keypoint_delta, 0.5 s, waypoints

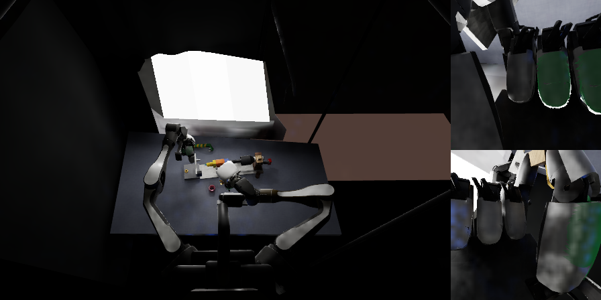R 10 1123 544, -41 91 4, 45 24 -86, 16, tips 30 94 69, 32 52 72, 19 75 5, 35 73 -7, 50 72 -24. L -164 1153 675, 68 54 -49, -12 74 66, 18, tips 39 -99 65, 37 -55 68, 19 -76 8, 34 -74 -5, 46 -74 -24. Camera 1294, 1 84 54, 100 -1 0

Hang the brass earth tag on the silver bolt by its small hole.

R444558623428442460401427482r500500500 L500500500502487488498513512t500500500i500500500l500500500
